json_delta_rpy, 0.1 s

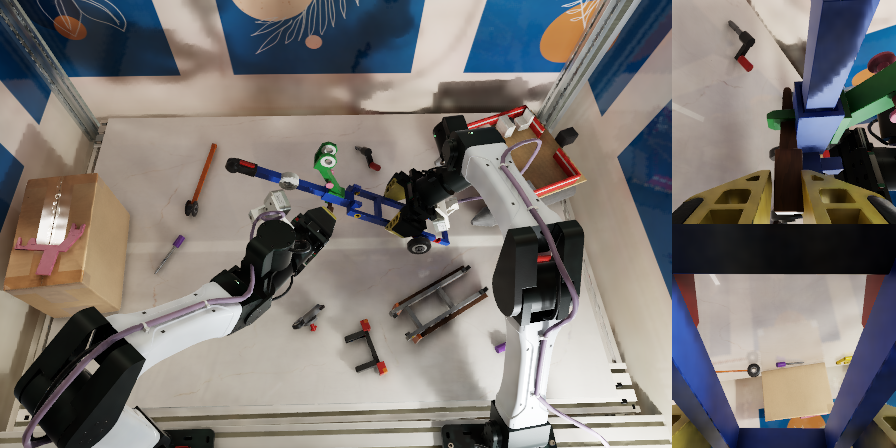R 411 -127 121, -8 70 -71, -99 2 13, 64. L 378 -2 170, 78 -54 -31, 5 -44 89, 13. Camera -37 -10 905, 48 -1 -88, -2 -100 0

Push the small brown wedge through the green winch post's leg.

{"right": {"position": {"x": -0.8, "y": 0.3, "z": -0.1}, "rotation": {"roll": 0.0, "pitch": 0.0, "yaw": 0.2}, "grip": 0.25}, "left": {"position": {"x": 0.4, "y": -0.3, "z": 0.4}, "rotation": {"roll": -0.1, "pitch": -0.1, "yaw": 0.0}, "grip": 0.27}}
